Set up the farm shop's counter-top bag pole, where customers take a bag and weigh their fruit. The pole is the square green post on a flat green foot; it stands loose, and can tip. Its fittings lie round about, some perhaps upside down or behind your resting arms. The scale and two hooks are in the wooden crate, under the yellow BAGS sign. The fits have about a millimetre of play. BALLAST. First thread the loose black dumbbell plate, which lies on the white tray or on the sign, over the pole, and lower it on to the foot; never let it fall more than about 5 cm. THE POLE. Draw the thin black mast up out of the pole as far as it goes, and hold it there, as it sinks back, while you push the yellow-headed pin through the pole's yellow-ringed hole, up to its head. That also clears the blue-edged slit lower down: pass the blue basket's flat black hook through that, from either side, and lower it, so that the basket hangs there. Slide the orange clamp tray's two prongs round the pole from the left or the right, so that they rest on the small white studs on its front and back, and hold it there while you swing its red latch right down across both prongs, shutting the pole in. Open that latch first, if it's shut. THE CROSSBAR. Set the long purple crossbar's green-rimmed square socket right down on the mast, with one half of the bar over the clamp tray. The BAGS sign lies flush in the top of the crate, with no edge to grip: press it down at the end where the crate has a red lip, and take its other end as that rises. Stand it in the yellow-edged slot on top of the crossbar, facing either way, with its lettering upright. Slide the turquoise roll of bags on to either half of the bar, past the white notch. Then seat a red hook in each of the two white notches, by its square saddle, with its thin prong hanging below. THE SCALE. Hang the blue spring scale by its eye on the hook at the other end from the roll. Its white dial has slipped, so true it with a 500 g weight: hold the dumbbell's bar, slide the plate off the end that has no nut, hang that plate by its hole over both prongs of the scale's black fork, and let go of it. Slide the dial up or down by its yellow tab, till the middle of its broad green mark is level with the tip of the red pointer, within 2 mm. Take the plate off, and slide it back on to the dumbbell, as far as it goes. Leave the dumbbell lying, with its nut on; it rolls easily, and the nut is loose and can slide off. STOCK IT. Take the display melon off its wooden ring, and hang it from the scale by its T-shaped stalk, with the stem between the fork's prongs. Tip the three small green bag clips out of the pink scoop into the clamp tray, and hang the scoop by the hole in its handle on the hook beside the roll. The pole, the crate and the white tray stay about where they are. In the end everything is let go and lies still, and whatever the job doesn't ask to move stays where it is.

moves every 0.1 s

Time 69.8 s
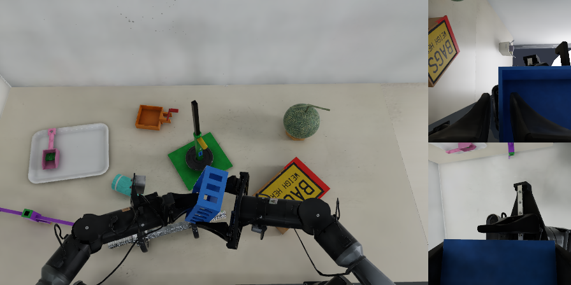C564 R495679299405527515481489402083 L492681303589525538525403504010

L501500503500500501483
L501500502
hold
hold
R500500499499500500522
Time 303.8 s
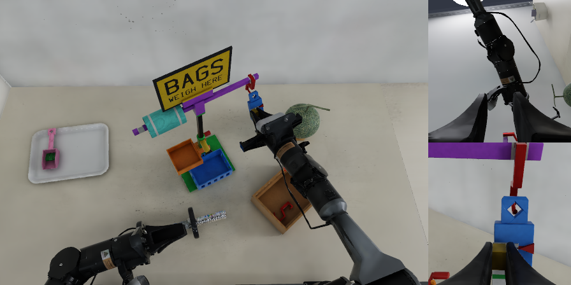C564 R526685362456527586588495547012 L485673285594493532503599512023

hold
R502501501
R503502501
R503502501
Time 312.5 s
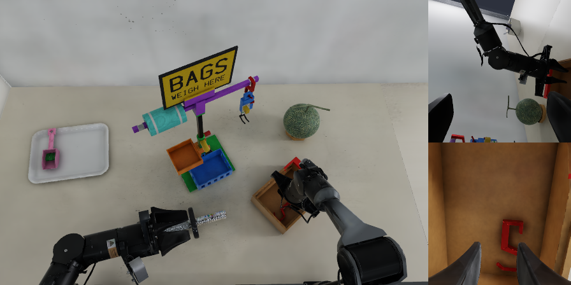C564 R558748322500600506569504428031 L486680289596508527499596473083

R505506487492505499500
R504503490493504499500
R504502491494503499500
R504502492495502499500
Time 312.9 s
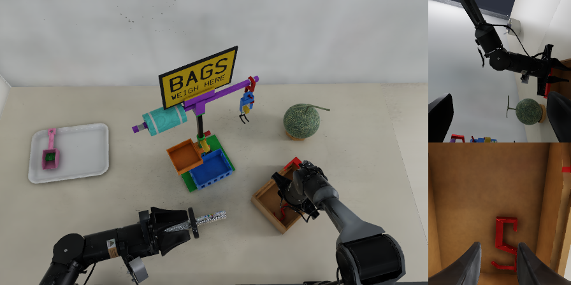C564 R558749321500600503568502427031 L486680289596508527499596473083

R504501493496502499500
R504501494496502499500
R504501495497502499500
R502500497
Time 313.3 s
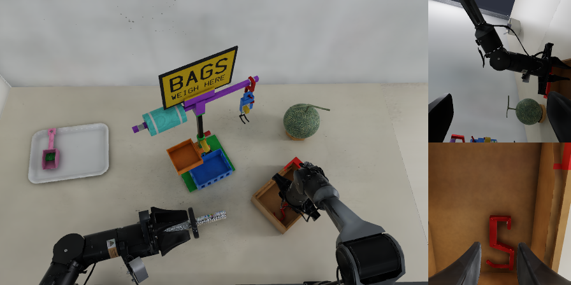C564 R559749319501600500567499426031 L486680289596508527499596473083

hold
hold
hold
hold
R500510501
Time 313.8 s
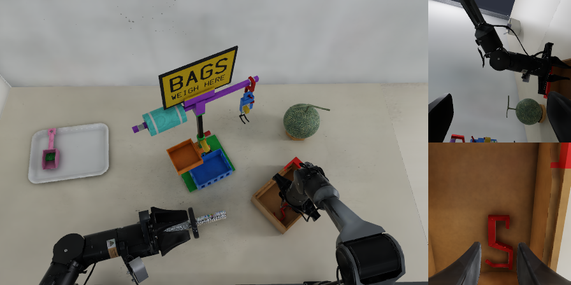C564 R559749319501600499566499425031 L486680289596508527499596473083

R501519501
R501526501
R501529501
R500523500
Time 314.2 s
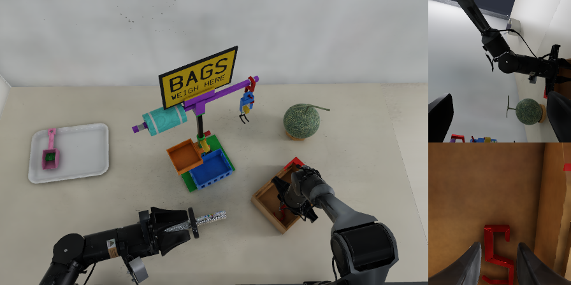C564 R559757319501600498566497425031 L486680289596508527499596473083

R500516500
R500510500
R500509499
R500507499
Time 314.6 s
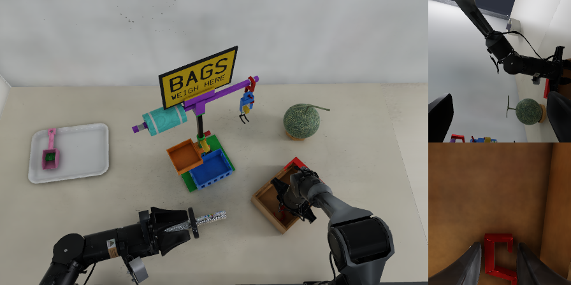C564 R559760319501600498566498425031 L486680289596508527499596473083

R500505498
R500503498
R500503498
R500502498500499500468
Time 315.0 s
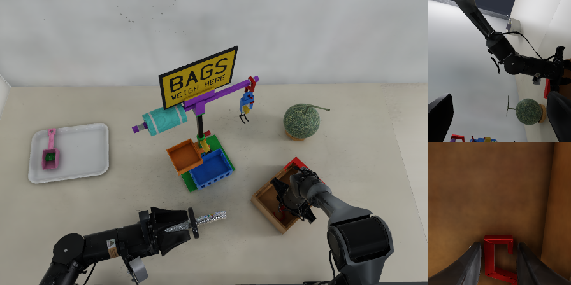C564 R559760319501600499566498425027 L486680289596508527499596473083

R500502498500499500468
R500502498500499500478
R500502498500500500478
R500502498500500500478
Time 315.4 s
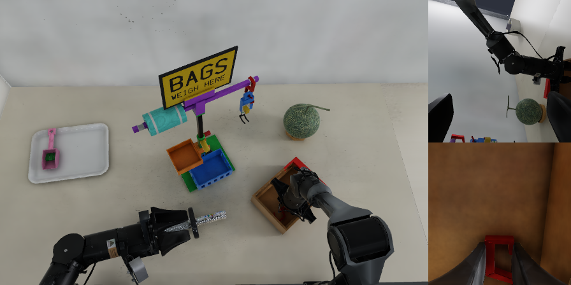C564 R559760319501600499566498425023 L486680289596508527499596473083

R501490498
R501479498
R501470498
R501464499
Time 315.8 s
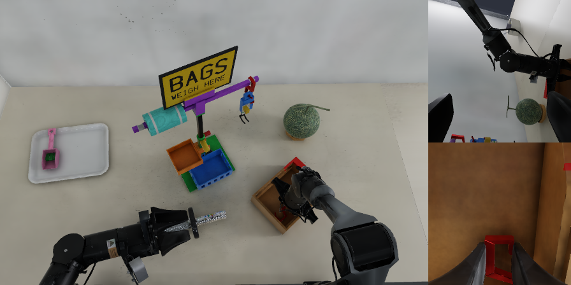C564 R559755319501600499566498425022 L486680289596508527499596473083

R501462502
R501462502
R501473502
R501483501
